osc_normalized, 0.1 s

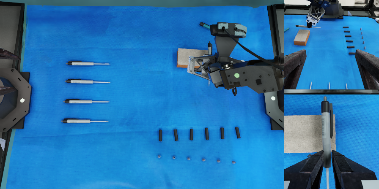R 106 -192 61, 50 -6 -87, -9 -100 1, 9. L -5 286 289, -2 -100 -6, -100 1 4, 63. Camera -167 20 769, 24 -1 -97, 0 -100 1

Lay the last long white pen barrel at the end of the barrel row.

[0.000, 0.003, 0.000, 0.000, 0.000, 0.000, 1.00, 0.000, 0.000, 0.000, 0.000, 0.000, 0.000, -1.00]
